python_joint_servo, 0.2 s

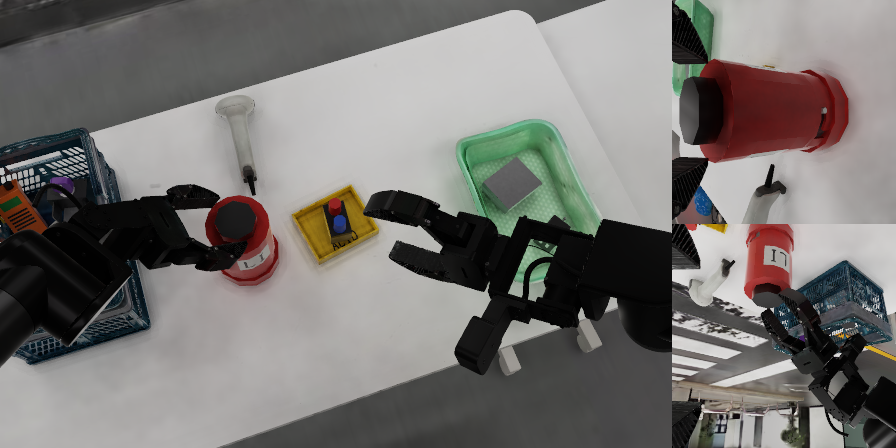R joints -75 -92 104 -134 22 2 -2, 415 -174 327, 66 65 -38, 30 25 92, 101. L joints -81 29 -109 -71 -117 -12 31, 546 -3 167, 13 -69 -71, 98 20 -1, 78. Camera 129 -21 1166, 34 -12 -93, -34 -94 0
right.servo_j([-1.312, -1.608, 1.823, -2.347, 0.382, 0.035, -0.037])
right.gripper.move(0.101)
left.servo_j([-1.422, 0.503, -1.897, -1.231, -2.041, -0.216, 0.536])
left.gripper.move(0.078)

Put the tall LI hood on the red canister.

right.gripper.move(0.102)
left.servo_j([-1.502, 0.632, -1.899, -1.392, -2.024, -0.258, 0.540])
left.gripper.move(0.080)
